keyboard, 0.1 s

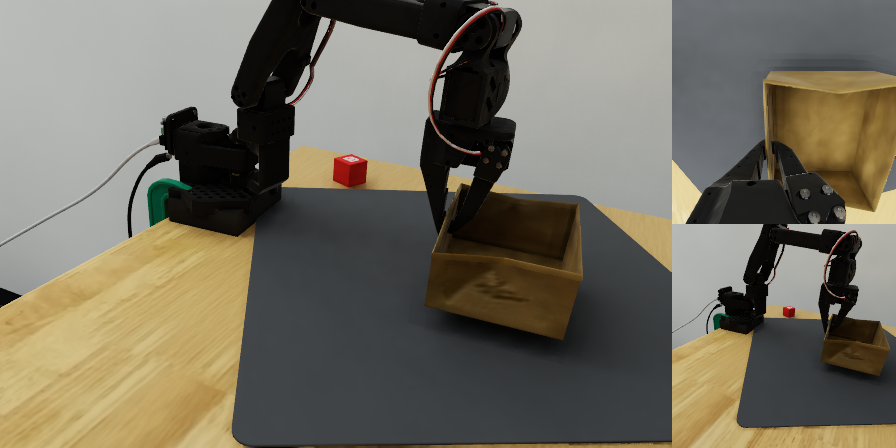R 115 200 431, -2 100 2, 94 2 -33, 1. Camera 263, 2 43 90, 100 -6 0

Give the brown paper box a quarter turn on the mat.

> w1 q4 x1
